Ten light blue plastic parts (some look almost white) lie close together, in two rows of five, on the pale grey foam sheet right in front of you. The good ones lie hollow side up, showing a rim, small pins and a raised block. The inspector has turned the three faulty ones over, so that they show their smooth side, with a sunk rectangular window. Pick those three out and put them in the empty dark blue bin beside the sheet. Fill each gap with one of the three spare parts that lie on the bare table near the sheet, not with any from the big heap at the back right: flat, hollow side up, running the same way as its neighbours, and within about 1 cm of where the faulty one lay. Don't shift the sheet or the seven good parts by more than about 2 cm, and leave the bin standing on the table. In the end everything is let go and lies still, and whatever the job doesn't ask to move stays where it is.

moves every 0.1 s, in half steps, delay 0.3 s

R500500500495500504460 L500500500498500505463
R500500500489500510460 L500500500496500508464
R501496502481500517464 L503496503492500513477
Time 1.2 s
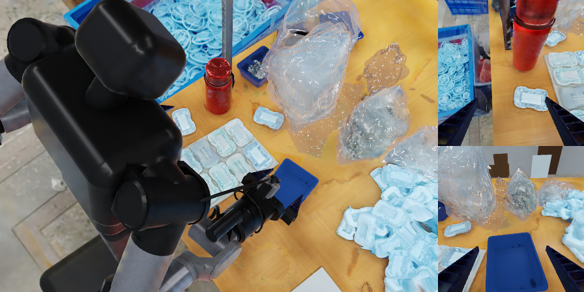C563 R547839392567528569571504430104e458788301 L462840462570560538549498413103e361776404

R503494501476500523483 L501498502488500521495
R503490503467500533494 L506492504486500528500e528554562
R503492503459498540500 L504494505482500534500e543570593
R492484507454500544500e635550559 L509494501482500534500
R494482506471500527500e600530544 L510494503491498518500
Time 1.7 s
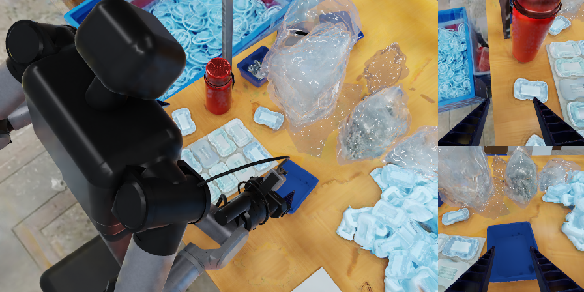C563 R546842391558555560570503429054e464790302 L460842462557576531551497414067e365782408

R498482507487498511500e552512522 L512492504e510510528
R501492504 Le493496517
hold
hold
hold
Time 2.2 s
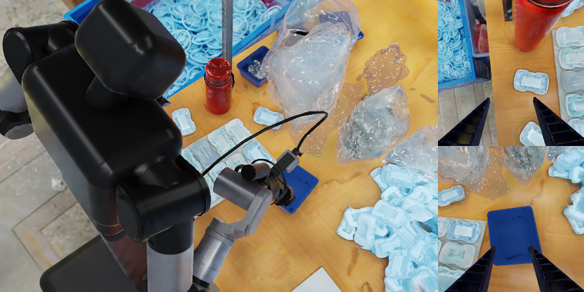C563 R545840392545576547570503428054e480797309 L461841462545586525552498414067e373792422

R496498501495500504500 L502502499497500503500
R492498501490500508500 L501508497494500508500
R479496507484504516500 L499512503492496513500
R467496507479506524500 L498514501488492519500e544524553
R455492511473518533500e580512591 L497510492483486525500e563528565
R448494510468530541500e693450549 L494510483483484529500
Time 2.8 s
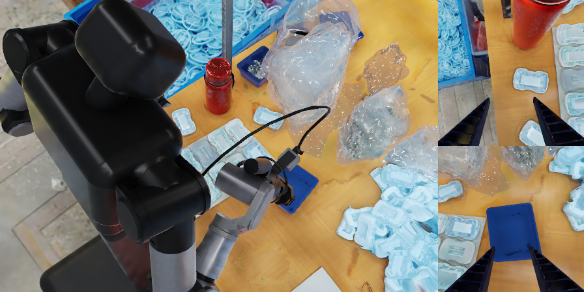C563 R543840391540583539568501427054e488797313 L461843461540589522552498415067e378794427

R449492511470532540500 L496506476478482529500
R456498488463536540500e707380534 L493504473476480529500e544432728
R447496487465546546500e640402551 L481500488480482534500e550418705
R446494491470550547500e575438552 L480500486478480535500e565434636
R444498503483548538500 L485500488481482530500
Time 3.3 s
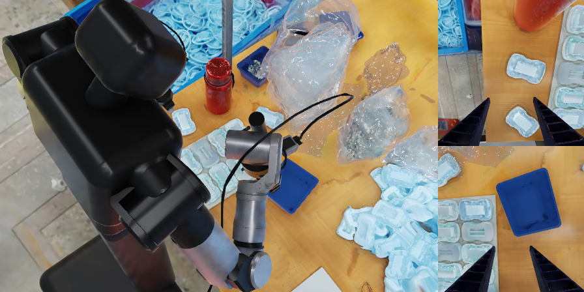C563 R530839394517597517553506415054e513792325 L461845456520598510564495423067e390797444

R438504505490548533500 L486502477476480528500
R423506504496554520500e483516487 L486504477474476524500
R416510502498562505500e479516471 L486504479476476523500
R411514499500558500500 L486506471476474521500e510488516
R411518501501558502500 L485506469475472519500e501486515
